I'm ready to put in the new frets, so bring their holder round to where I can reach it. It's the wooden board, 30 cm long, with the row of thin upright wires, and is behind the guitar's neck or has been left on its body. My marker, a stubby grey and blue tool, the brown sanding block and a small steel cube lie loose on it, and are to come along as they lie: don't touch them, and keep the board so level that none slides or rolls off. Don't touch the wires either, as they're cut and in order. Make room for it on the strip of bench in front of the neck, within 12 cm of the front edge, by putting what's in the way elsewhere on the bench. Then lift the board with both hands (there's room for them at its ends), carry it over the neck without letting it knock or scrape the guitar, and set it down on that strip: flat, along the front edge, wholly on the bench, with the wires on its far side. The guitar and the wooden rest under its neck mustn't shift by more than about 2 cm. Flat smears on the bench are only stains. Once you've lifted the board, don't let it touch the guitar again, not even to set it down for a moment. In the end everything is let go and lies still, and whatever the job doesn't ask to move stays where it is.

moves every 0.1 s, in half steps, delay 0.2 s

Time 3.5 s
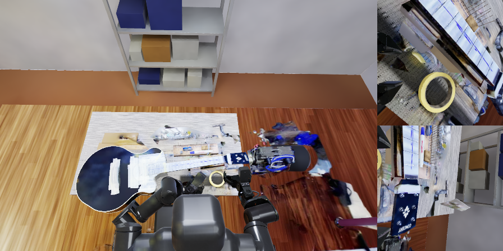C562 R571773327493558581599498511108e586766210 L525802312539580546576500435043e436768253

L514502505500490500500
L529504508499480498500
L538508511499472498500e549510495
L548510511497466500500e559510495
L550512513498464501500
L551512514499468498500
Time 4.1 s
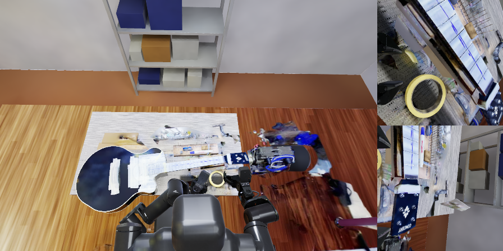C562 R571773327493558581599498511108e586766210 L531802315530579553587500450043e445770252

L546518511497472500500
L535524516497480500500
L529530518497488500500e519494526
L514534525498494501500e499492536
L507530530
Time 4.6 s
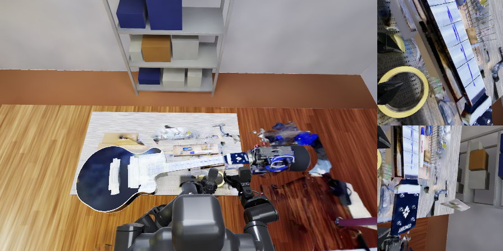C562 R571773327493558581599498511108e586766210 L542806320517580558596499473043e461771250

L503522520
L501514512
L504506505502500499460e490496520
L501502502500500500460e488496517
L495500504501500502469
